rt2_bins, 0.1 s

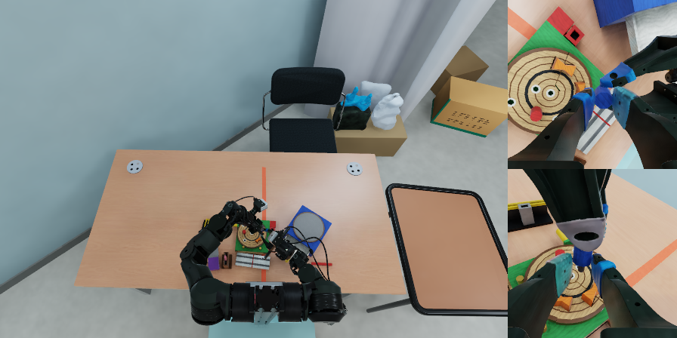R 301 -1 134, 66 72 -22, 75 -64 14, 15. L 317 12 155, -2 -52 -86, -74 -57 36, 14. Camera -84 30 1320, 51 1 -86, 1 -100 0

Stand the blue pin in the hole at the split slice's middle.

0 128 127 126 128 128 128 180 128 128 128 129 128 128 255
